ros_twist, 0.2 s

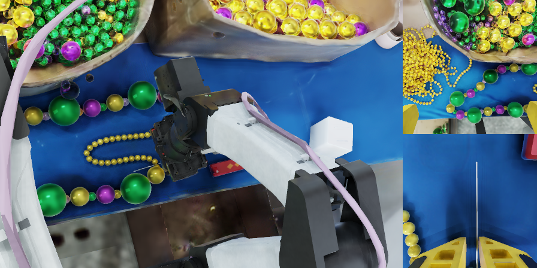R 209 -164 12, 2 -17 -99, -99 -13 0, 10. L 271 195 306, 45 0 -90, 1 -100 1, 94. Camera 24 202 865, 22 -44 -87, -25 -89 39

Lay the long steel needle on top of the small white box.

right_twist: {linear: {x: 0.000, y: 0.000, z: 0.000}, angular: {x: -0.03, y: 0.03, z: -0.01}}
right_gripper: {position: 0.000}
left_twist: {linear: {x: 0.000, y: 0.000, z: 0.000}, angular: {x: 0.00, y: 0.00, z: 0.00}}
left_gripper: {position: 0.094}
